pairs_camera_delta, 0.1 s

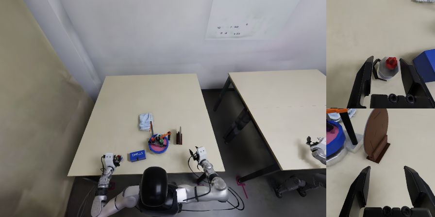R 220 300 953, -34 -45 82, 93 -29 23, 48. L -341 362 982, 8 -33 94, 100 4 -7, 39. Camera 1072, -2 -62 -79

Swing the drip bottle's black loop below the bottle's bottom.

R: position x=+0 y=+0 z=+0 grip=+1 | L: position x=+0 y=+1 z=-1 rotation rx=-0.1 ry=-7.5 rz=-8.9 grip=+1
